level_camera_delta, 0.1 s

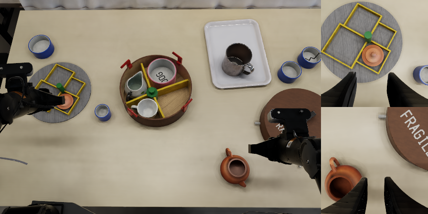R 275 697 170, 1 96 28, 100 0 -2, 20. L -324 679 304, -1 86 51, 100 0 2, 36. Camera 849, -1 93 37, 100 1 0

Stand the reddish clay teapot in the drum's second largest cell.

R436528510475469497501 L496452447516495502501
